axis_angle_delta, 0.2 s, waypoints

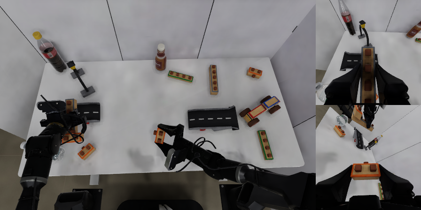R 214 1 155, 56 78 -26, 62 -19 76, 63. L 297 329 187, 74 6 -67, 7 -100 -1, 31. Camera 2 13 852, 43 -1 -90, -2 -100 0

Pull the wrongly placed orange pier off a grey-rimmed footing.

right position: -0.7 1.0 0.5; rotation: 0.35 0.93 -0.12 12.4; gripper: 5.2
left position: 0.2 0.2 -0.3; rotation: 0.06 0.67 0.74 0.6; gripper: 2.0
